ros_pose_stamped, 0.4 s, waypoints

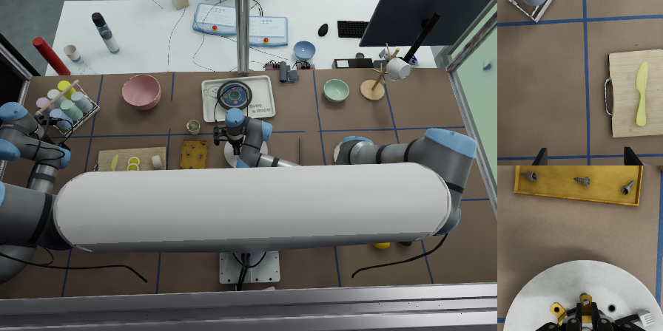R 476 43 62, 0 -1 -100, 100 3 0, 14. L 390 809 215, -13 2 -99, -4 -100 -2, 88. Camera -165 23 1438, 37 -2 -93, -4 -100 1
right_pose: {position: {x: 0.4765, y: 0.0427, z: 0.0618}, orientation: {x: 0.697, y: 0.717, z: -0.002, w: 0.002}}
right_gripper: {position: 0.0145}
left_pose: {position: {x: 0.3904, y: 0.8090, z: 0.2147}, orientation: {x: -0.998, y: 0.022, z: 0.063, w: 0.009}}
left_gripper: {position: 0.0877}

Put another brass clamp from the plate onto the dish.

right_pose: {position: {x: 0.4748, y: 0.0424, z: 0.0540}, orientation: {x: 0.697, y: 0.717, z: -0.003, w: 0.003}}
right_gripper: {position: 0.0003}
